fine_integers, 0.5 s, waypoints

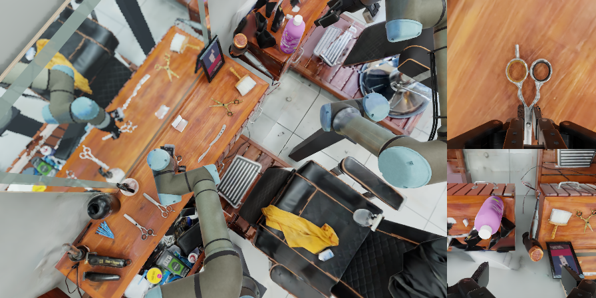R 374 -525 430, 48 2 -88, 0 100 2, 87. L 553 207 36, 0 0 -100, -86 -51 0, 13. Camera 295 181 1221, 11 -15 -98, -82 -57 0
37378,-52512,43003,135,26452,267,8741,55344,20738,3585,-27264,15561,61,1253

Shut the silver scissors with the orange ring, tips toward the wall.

37379,-52512,43003,135,26452,268,8746,55328,20751,3577,-15198,27493,51,5
